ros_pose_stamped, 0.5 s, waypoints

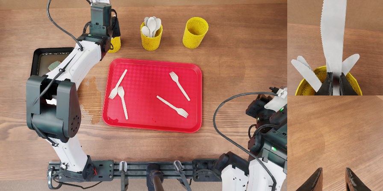R 232 -378 162, 76 -40 -51, -47 -88 -1, 26. L 559 167 149, 80 5 -60, 9 -100 4, 10. Camera 55 30 790, 29 0 -96, -2 -100 -1
right_pose: {position: {x: 0.2318, y: -0.3782, z: 0.1617}, orientation: {x: 0.843, y: -0.212, z: 0.480, w: 0.117}}
right_gripper: {position: 0.0262}
left_pose: {position: {x: 0.5589, y: 0.1671, z: 0.1486}, orientation: {x: -0.893, y: -0.050, z: -0.448, w: 0.002}}
left_gripper: {position: 0.0096}

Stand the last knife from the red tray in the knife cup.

right_pose: {position: {x: 0.2318, y: -0.3780, z: 0.1617}, orientation: {x: 0.843, y: -0.212, z: 0.480, w: 0.116}}
right_gripper: {position: 0.0258}
left_pose: {position: {x: 0.5538, y: 0.1753, z: 0.1143}, orientation: {x: -0.906, y: -0.054, z: -0.420, w: 0.022}}
left_gripper: {position: 0.0000}
